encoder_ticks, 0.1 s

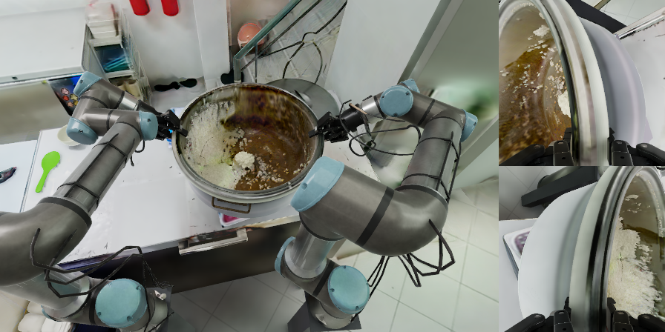R joints 53 -90 99 -65 -50 -47, 463 -279 308, 4 77 -63, 4 63 77, 38. L joints 81 -89 105 -113 -135 -9, 487 168 314, -3 -71 -70, 4 70 -71, 38. Camera -171 -18 1081, 56 -4 -82, -6 -100 1
2646,1021,3178,1313,1474,1516,38,2967,1034,3248,763,509,1947,38

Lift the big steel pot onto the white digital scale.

2642,1023,3179,1313,1475,1511,0,2961,1037,3250,751,498,1944,0
